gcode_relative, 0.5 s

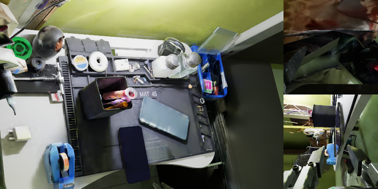R 110 -278 22, 75 66 -5, 2 -10 -99, 41. L 420 570 173, 50 -28 -82, -48 -88 1, 101. Camera 149 209 697, 23 -56 -80, -15 -83 54

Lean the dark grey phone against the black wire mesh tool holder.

T1 G91 G1 X20.5 Y15.1 Z-5.9 A4.8 B0.6 C-0.9 S31.9
